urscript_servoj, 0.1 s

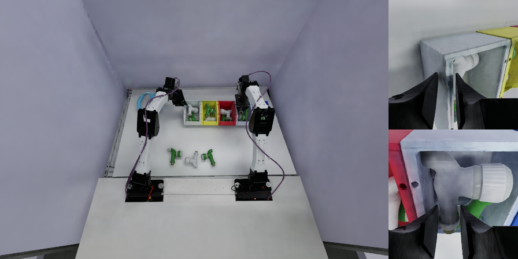R joints 2 139 131 -68 5 0, 494 -300 76, 23 -7 -97, 2 -100 8, 27. L joints -14 140 125 -38 23 -27, 550 93 80, 45 -50 -74, -3 -84 54, 22. Camera -197 32 965, 52 -1 -86, -1 -100 0
servoj([0.0321, 2.4311, 2.2817, -1.1881, 0.0833, 0.0008]) # right
rq_move(183) # right
servoj([-0.2375, 2.4517, 2.1753, -0.6552, 0.3953, -0.4711]) # left
rq_move(198) # left

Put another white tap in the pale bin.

servoj([0.0225, 2.4120, 2.2539, -1.1899, 0.0805, 0.0277]) # right
rq_move(143) # right
servoj([-0.2344, 2.4544, 2.1741, -0.6553, 0.3917, -0.4713]) # left
rq_move(249) # left
